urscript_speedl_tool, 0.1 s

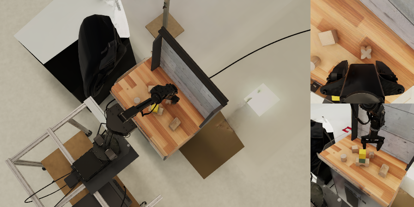R 49 1359 315, -2 100 -1, 98 1 -22, 55. Camera 1432, 0 98 21, 100 0 0

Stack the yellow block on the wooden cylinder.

speedl(in_tool([-0.063, -0.061, -0.100, -0.08, 0.10, 0.04]), a=5)
rq_move(1)
